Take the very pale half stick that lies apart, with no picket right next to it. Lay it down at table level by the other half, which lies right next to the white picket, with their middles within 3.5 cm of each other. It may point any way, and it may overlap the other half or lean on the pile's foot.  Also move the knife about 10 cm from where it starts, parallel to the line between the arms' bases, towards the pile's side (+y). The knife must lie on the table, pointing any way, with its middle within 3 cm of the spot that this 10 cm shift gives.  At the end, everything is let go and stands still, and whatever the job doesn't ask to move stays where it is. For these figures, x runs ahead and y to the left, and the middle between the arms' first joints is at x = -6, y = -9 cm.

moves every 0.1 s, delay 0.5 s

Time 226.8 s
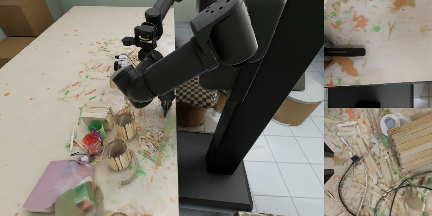C546 R482644454500600500540500592018e520562527 L507676416500600500599500488012e481591355

L500490498
L500479496
L498478483501496501490
L498484469501492501490e489485465
L500493458500488500490e494488454
L499498455499488500490
L501508461499491499490
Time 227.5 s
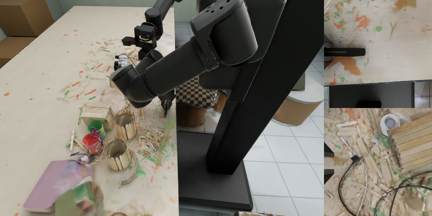C546 R482644454500600500540500592018e520562527 L507674416501600500599499488012e480590353

L503515470500494500490
L504518483500497500490
L505517493
L502512499
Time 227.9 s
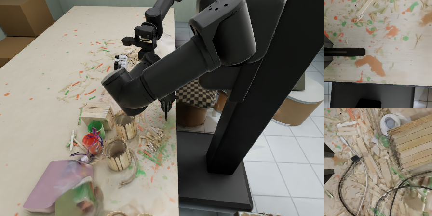C546 R482644454500600500540500592018e520562527 L506668403500600501600500501012e478587341

L502507500
L502503501
L502501501
hold
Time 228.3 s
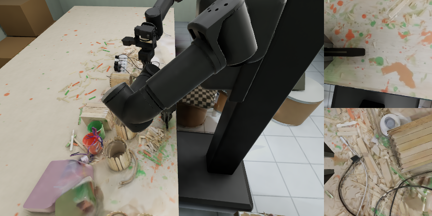C546 R482644454500600500540500592018e520562527 L507674393499600500600501508012e481588329

hold
L501501500500500499514
L501500500500500499512
L500500500500500500510
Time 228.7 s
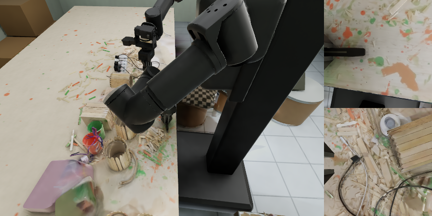C546 R482644454500600500540500592018e520562527 L507676393499600500600501508012e482589330

hold
hold
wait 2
L500487499
L500474499
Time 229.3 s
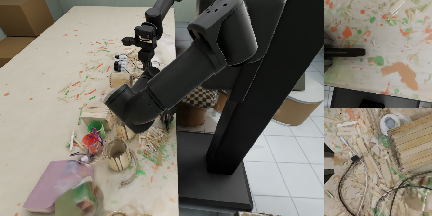C546 R482644454500600500540500592018e520562527 L507676393500600500600500509022e482589330

L493465491
L489462482
L486465473
L485468470
L487474473
L489479479
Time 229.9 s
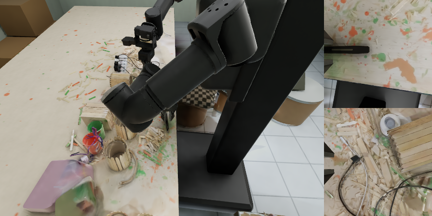C546 R482644454500600500540500592018e520562527 L508670392501600500600499508022e481586328

L494489489
L497496497e499492496
Le498495500
hold
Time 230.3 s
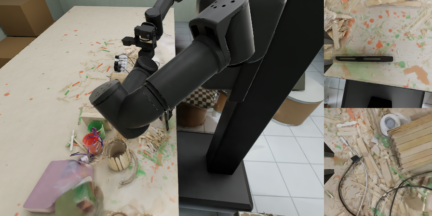C546 R482644454500600500540500592018e520562527 L504657381501600500600499508022e480577317

hold
hold
hold
hold
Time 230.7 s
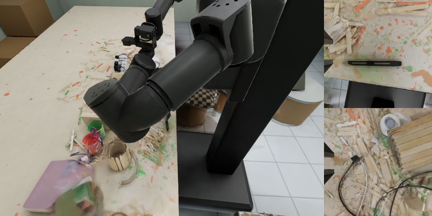C546 R482644454500600500540500592018e520562527 L502653377500600500600500509022e481573312

hold
hold
hold
hold
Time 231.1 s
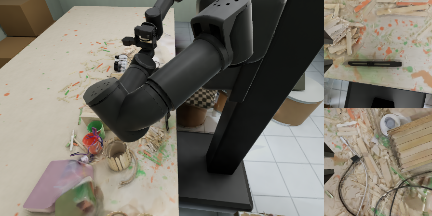C546 R482644454500600500540500592018e520562527 L502653377500600500600500508022e480572312

hold
hold
hold
hold
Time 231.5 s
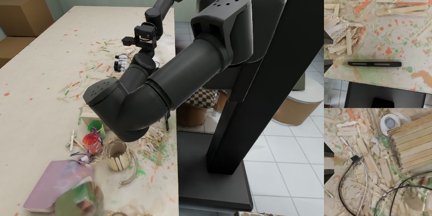C546 R482644454500600500540500592018e520562527 L502653377500600500600500508022e480572312

done
